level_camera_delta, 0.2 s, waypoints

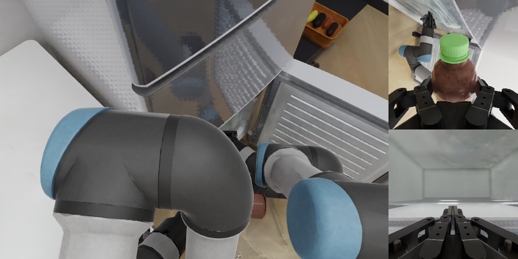R 77 1187 596, -67 26 70, -72 0 -69, 1. L 20 764 206, 52 48 71, 6 -84 53, 60. Camera 757, 0 89 46, 100 0 0

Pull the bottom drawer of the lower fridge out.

R500500500500500500499 L501502499500500500460
